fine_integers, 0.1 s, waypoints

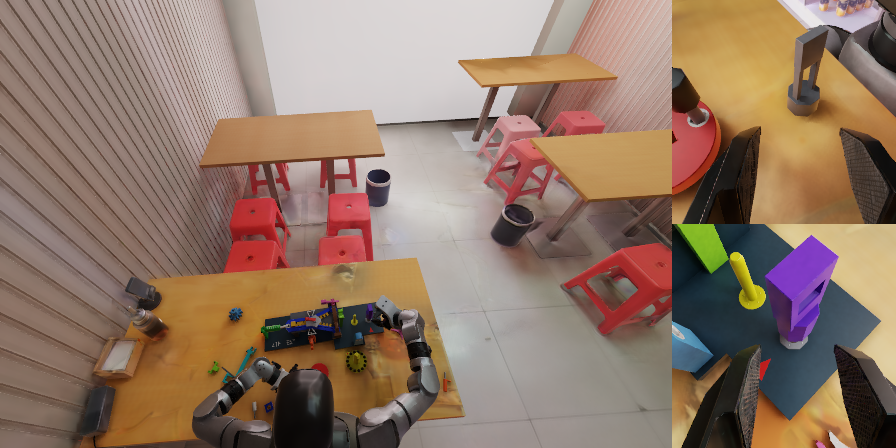R 366 -209 80, 45 55 -71, 76 -65 -2, 39. L 137 57 35, -43 -75 -50, -87 50 -1, 44. Camera -74 -67 1085, 67 -2 -74, -6 -100 -3
36600,-20915,8043,-23902,-10901,-9825,3922,13709,5688,3532,10810,-18752,6267,4414

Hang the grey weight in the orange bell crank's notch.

36609,-20887,8007,-23849,-10909,-9878,3964,13615,5320,3180,10021,-18983,5849,4468
